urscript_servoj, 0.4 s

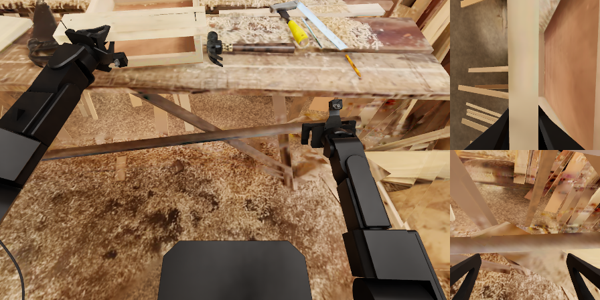R joints -5 8 0 -85 0 0 34, 598 -274 -112, 83 -10 -56, -2 -99 14, 99. L joints 36 -38 -29 64 -44 3 12, 759 351 98, 96 -28 1, 1 0 -100, 24. Torso joints 100. Base. Camera 214 28 412, 49 1 -87, 0 -100 -1
servoj([-0.0809, 0.1441, -0.0074, -1.4890, -0.0063, -0.0039, 0.5980]) # right
rq_move(2) # right
servoj([0.6258, -0.6583, -0.5132, 1.1093, -0.7718, 0.0580, 0.2053]) # left
rq_move(194) # left
set_torso([0.100])
set_base([0.000, 0.000, 0.0000])

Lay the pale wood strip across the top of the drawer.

servoj([0.6193, -0.6514, -0.5144, 1.1008, -0.7751, 0.0569, 0.2040]) # left
rq_move(255) # left
set_base([0.000, 0.000, 0.0001])
